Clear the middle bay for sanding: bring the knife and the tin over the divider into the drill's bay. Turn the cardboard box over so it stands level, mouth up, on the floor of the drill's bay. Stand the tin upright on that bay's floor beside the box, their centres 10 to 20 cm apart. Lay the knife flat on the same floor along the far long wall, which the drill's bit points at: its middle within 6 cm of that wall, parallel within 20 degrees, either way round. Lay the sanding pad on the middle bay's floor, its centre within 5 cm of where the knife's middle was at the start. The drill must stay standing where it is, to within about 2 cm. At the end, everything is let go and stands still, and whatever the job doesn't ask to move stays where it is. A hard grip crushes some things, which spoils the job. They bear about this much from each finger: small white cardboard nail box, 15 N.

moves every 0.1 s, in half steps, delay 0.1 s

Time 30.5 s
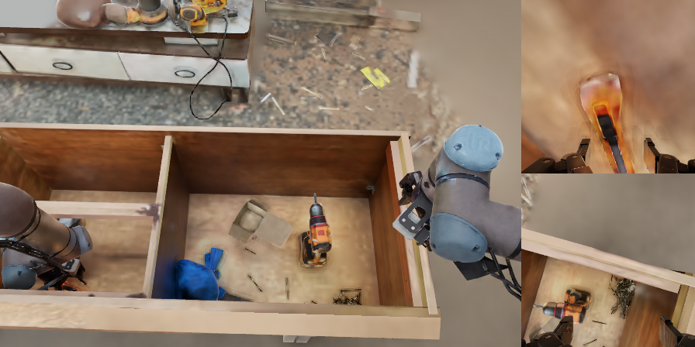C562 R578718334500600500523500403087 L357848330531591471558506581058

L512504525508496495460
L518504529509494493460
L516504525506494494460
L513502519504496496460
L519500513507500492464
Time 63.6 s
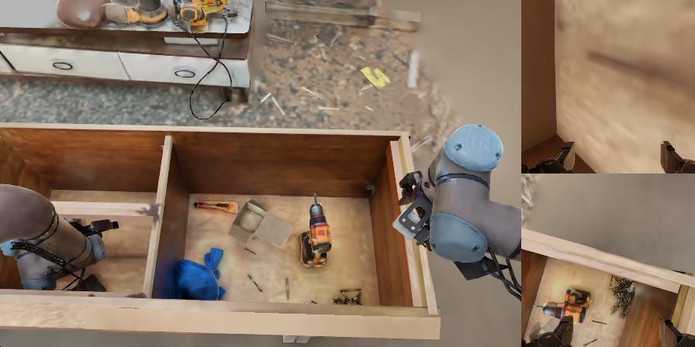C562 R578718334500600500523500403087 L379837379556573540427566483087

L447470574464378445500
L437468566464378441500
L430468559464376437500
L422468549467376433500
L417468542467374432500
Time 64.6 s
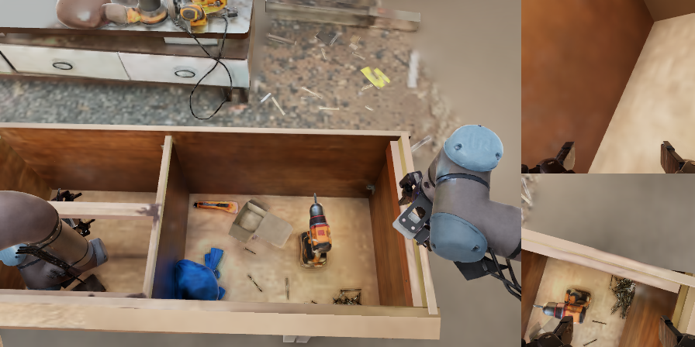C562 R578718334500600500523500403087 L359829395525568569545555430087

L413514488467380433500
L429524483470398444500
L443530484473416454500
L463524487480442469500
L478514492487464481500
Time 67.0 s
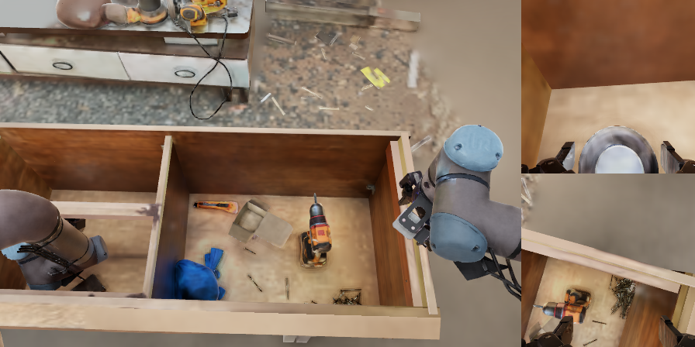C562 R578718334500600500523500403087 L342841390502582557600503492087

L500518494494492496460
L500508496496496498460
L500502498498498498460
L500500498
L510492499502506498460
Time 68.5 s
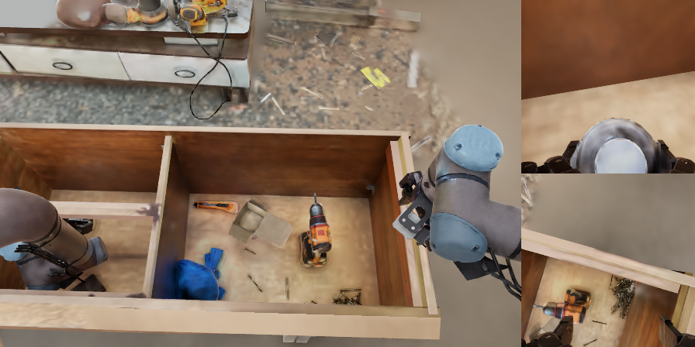C562 R578718334500600500523500403087 L353839388517581557596498473078

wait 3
L518498497502512498490
L536496495502522496490
L577494483504546494490
L612492472505566490490
L641490458507584488490
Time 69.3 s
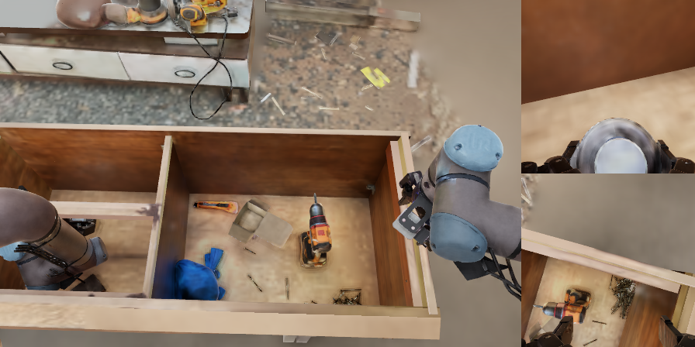C562 R578718334500600500523500403087 L358838388524580555593497464078

L660490445509594487490
L665490427509598485490
L668490414509598483490
L662492397507594482490
L656492387503592482490
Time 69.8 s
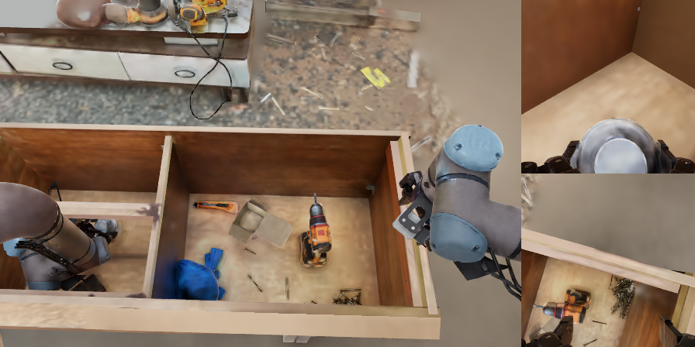C562 R578718334500600500523500403087 L381837379552575540566494425078

L647490372497586480490
L640486361493580479490
L631478349486572475490
L623470340478564470490
L607454341470550466490
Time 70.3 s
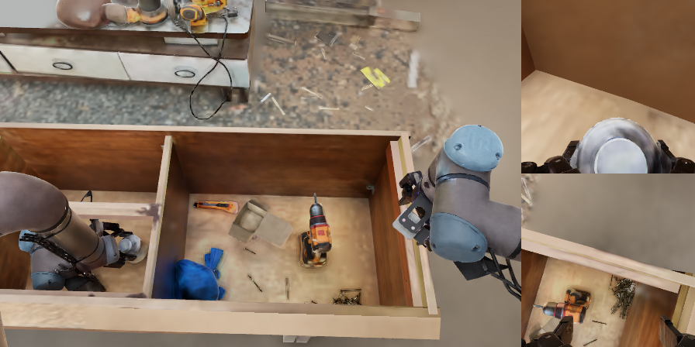C562 R578718334500600500523500403087 L403835360571569510526487404079

L595438342462540463490
L576420357458528465490
L561404372454520467490
L541392395458512473490
L526384412463506477490
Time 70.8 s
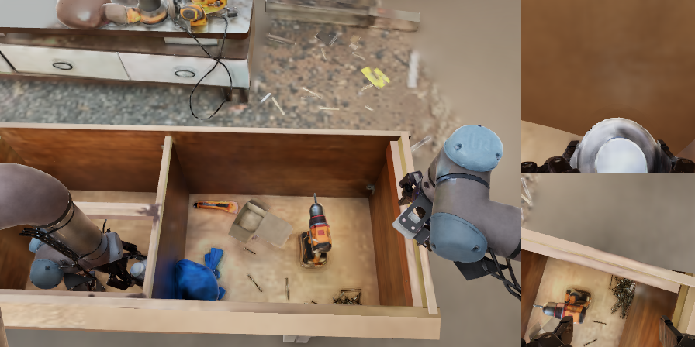C562 R578718334500600500523500403087 L417826337582555483503467406079

L513384431471500482490
L502386446479496486490
L493392461489496491490
L488398473498496496490
L485402483512500505490
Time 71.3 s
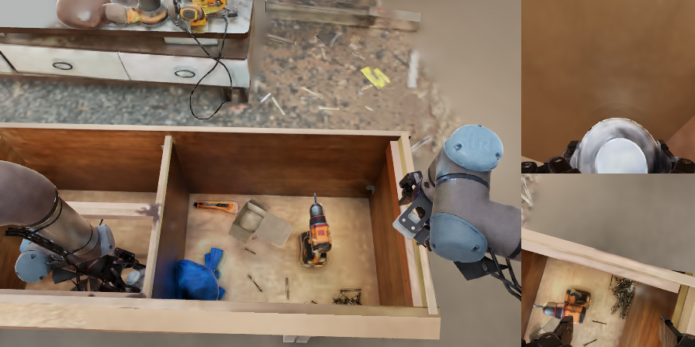C562 R578718334500600500523500403087 L419809328586544475498454411079

L483406491525504510490
L478404496543520517490
L476402502558534524490
L476392504572558527490
L477384506582580530490
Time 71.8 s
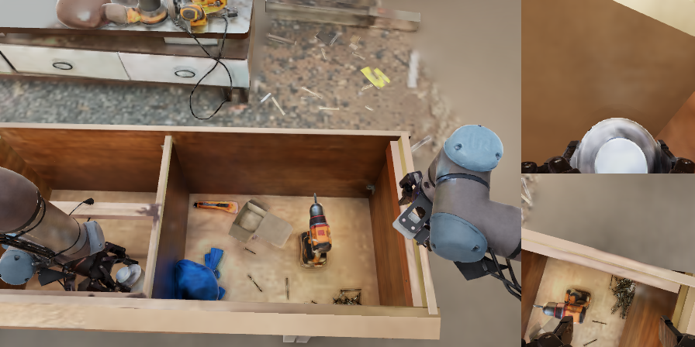C562 R578718334500600500523500403087 L416794326582553478495468405079

L482376503578594530490
L484370501572604529490
L490358501556608528490
L494346500542610527490
L506334506526610526490
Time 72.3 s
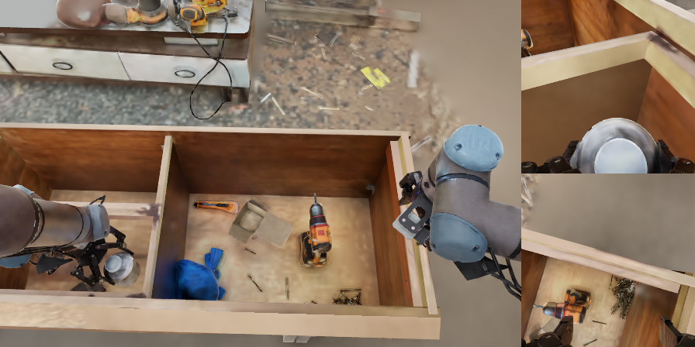C562 R578718334500600500523500403087 L413775327559574468452501412079

L515324511516610525490
L535326520509608521490
L554330528503606516490
L588356534499602508490
L617380542498598502490
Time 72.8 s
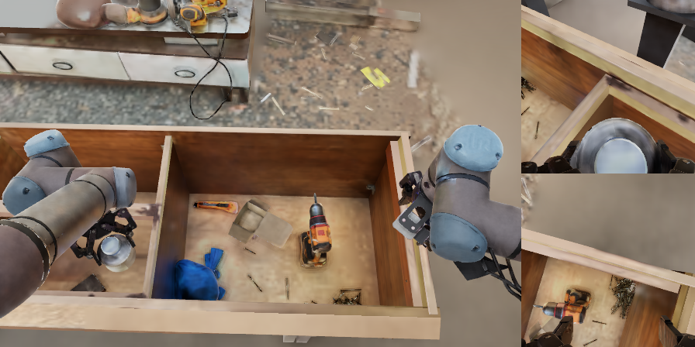C562 R578718334500600500523500403087 L417750329526583451412500452079

L649422549498596496490
L671458554499596492490
L670508560501596490490
L664550562503596490490
L638598568505600492490
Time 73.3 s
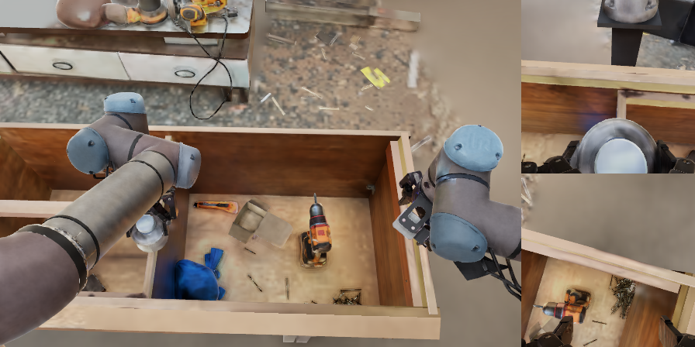C562 R578718334500600500523500403087 L438739337501583444400502501079

L613636574506604494490
L582668582508610497490
L556690586508612499490
L534704589508612501490
L518712591508612501490
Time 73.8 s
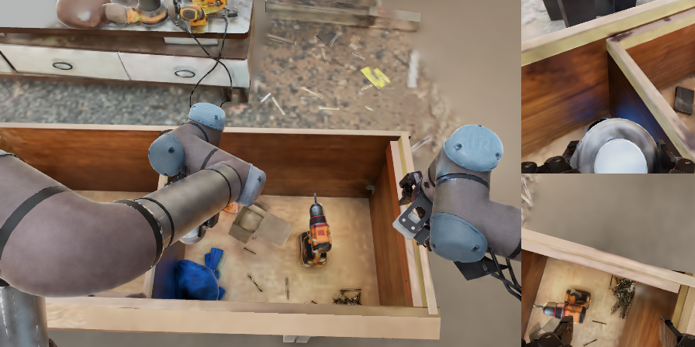C562 R578718334500600500523500403087 L454759348474585454416504553079

L504716592506610502490
L496716592506610502490
L492716592504608502490
L487716593504606504490
L486716591502606504490
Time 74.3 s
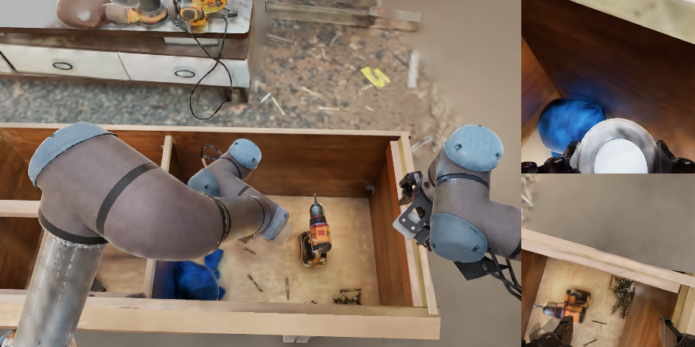C562 R578718334500600500523500403087 L456788361456586476454501589079

L486716591502604506490
L488712589502602506490
L488706585502598506490
L489680571502584506490
L490656559502572506490
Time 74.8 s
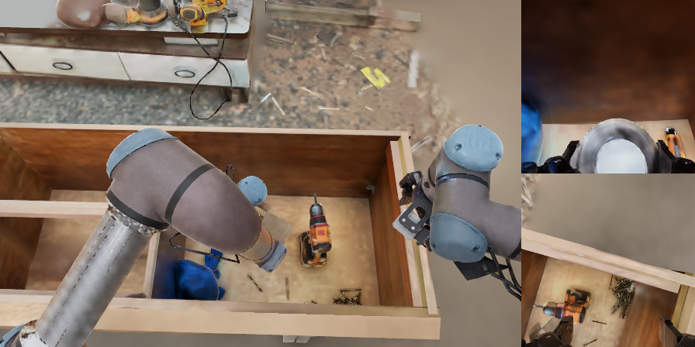C562 R578718334500600500523500403087 L454823376449586506511499599079

L491620543500556506490
L494594532500544506490
L495562520500528504490
L495540512500518504490
L498524506500508502514
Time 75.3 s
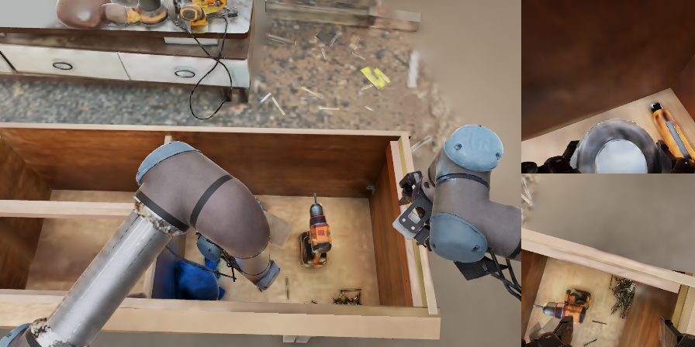C562 R578718334500600500523500403087 L453840383451584521538500592079

L498514502500504502509
L498510502500502502509
L498506500500502500509
L498504500500500500509
hold
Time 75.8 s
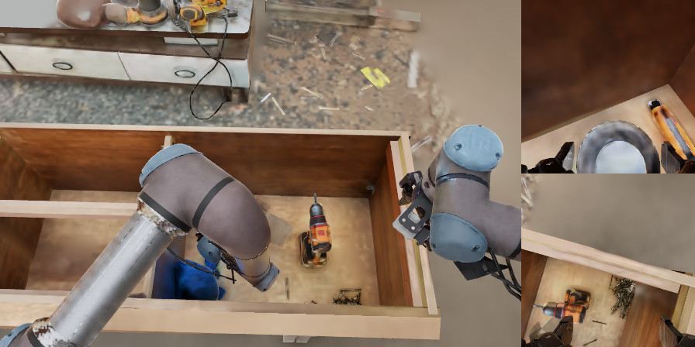C562 R578718334500600500523500403087 L453843384451584523542500591087

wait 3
L498486500
L498470500
L504438494498500498500
L511408491496498494500
L522374471491498485500
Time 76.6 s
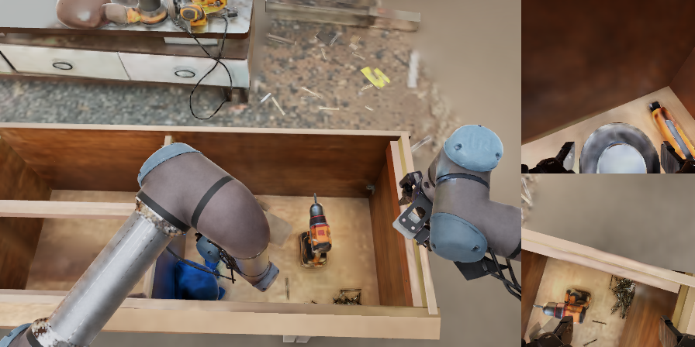C562 R578718334500600500523500403087 L453840383451584522541500591087

L533348454488496477500
L545332435484494469500
L552324421481494463500
L558324410479494456500
L561324402479496454500
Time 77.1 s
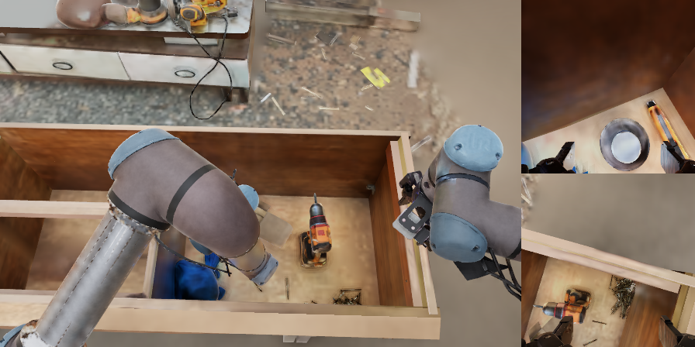C562 R578718334500600500523500403087 L458818376461591515539502592087

L565324396479496450500
L568324392481498451500
L565334398483498453500
L561344404485498455500
L550372421489498463500
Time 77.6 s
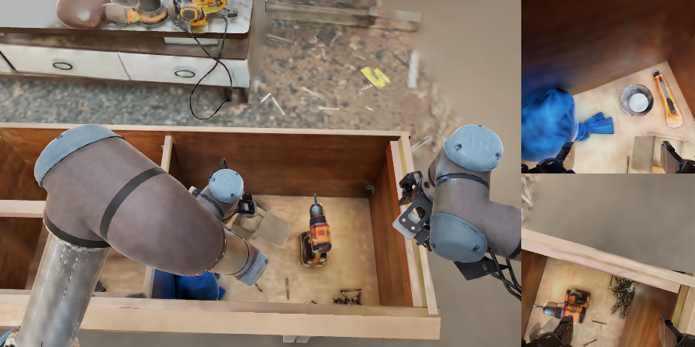C562 R578718334500600500523500403087 L467795363482598505538502593087

L539398437490498471500
L525432458493500479500
L516458473497500488500
L509478485498500494500
L505488492
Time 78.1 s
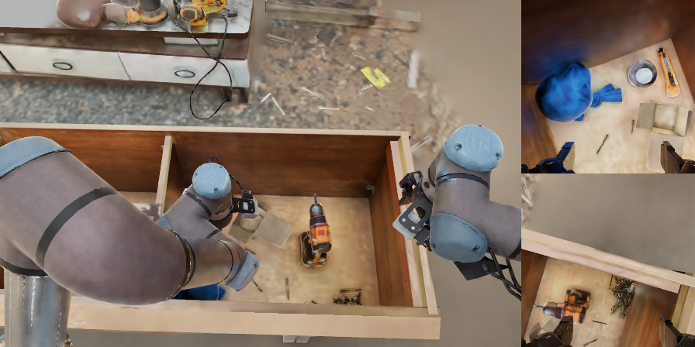C562 R578718334500600500523500403087 L473779353499600500537501593087

L502494496
L502496498
hold
hold
hold
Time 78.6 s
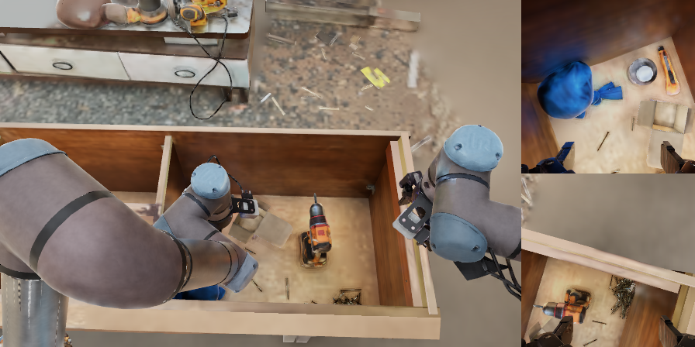C562 R578718334500600500523500403087 L474777352500600500537500593087

hold
hold
hold
hold
hold
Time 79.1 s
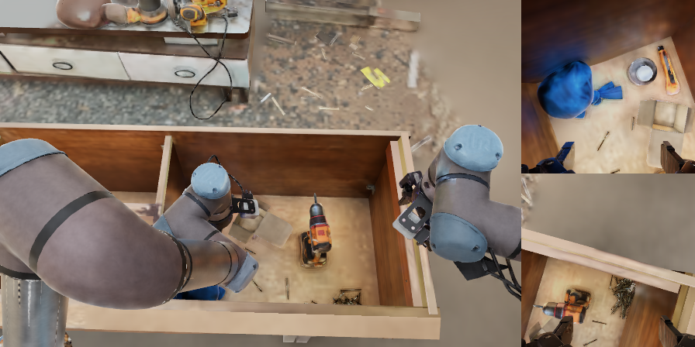C562 R578718334500600500523500403087 L474777352500600500537500593087

hold
hold
hold
hold
hold
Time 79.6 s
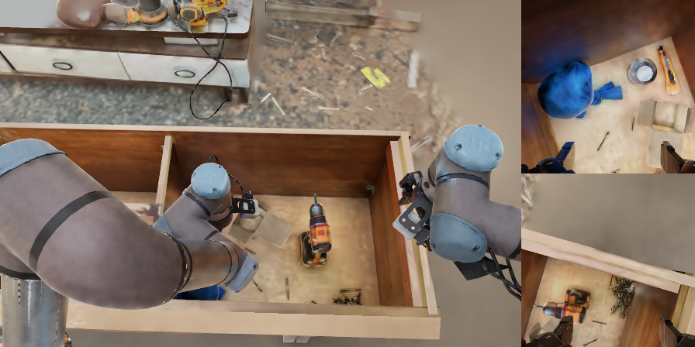C562 R578718334500600500523500403087 L474777352500600500537500593087

done
